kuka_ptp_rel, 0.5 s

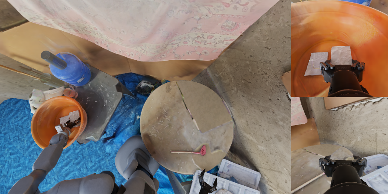R joints -118 68 57 128 33 -10 -9, 378 -370 216, 96 4 -27, 3 -100 -5, 102. L joints -12 49 108 -86 -102 3 4, -47 781 44, 32 45 -83, 82 -58 0, 94. Camera 385 260 1198, 13 11 -98, 63 -77 -1

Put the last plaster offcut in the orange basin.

L: PTP_REL {A1 -3.20, A2 -1.05, A3 3.16, A4 2.21, A5 0.63, A6 -1.14, A7 -0.08}
L: GRIP(52.9)
